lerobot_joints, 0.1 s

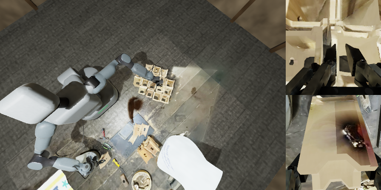R joints -25 30 -33 81 -71 36 -37, 507 -414 168, 33 -3 -94, 23 97 5, 67. L joints 95 -23 -31 -64 -87 10 1, 339 776 170, 58 33 -75, 53 -85 4, 16. Camera 411 341 1449, -12 12 -98, 69 72 0
{"right_j1.pos": -25.1, "right_j2.pos": 30.0, "right_j3.pos": -32.9, "right_j4.pos": 81.5, "right_j5.pos": -70.8, "right_j6.pos": 35.6, "right_j7.pos": -36.9, "right_grip.pos": 66, "left_j1.pos": 94.8, "left_j2.pos": -22.8, "left_j3.pos": -31.3, "left_j4.pos": -63.6, "left_j5.pos": -87.4, "left_j6.pos": 10.2, "left_j7.pos": 1.3, "left_grip.pos": 16}

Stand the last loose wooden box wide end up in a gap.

{"right_j1.pos": -21.2, "right_j2.pos": 29.5, "right_j3.pos": -32.2, "right_j4.pos": 87.7, "right_j5.pos": -53.5, "right_j6.pos": 36.6, "right_j7.pos": -49.0, "right_grip.pos": 25, "left_j1.pos": 111.1, "left_j2.pos": -20.0, "left_j3.pos": -45.2, "left_j4.pos": -71.6, "left_j5.pos": -93.1, "left_j6.pos": 10.9, "left_j7.pos": 2.2, "left_grip.pos": 36}
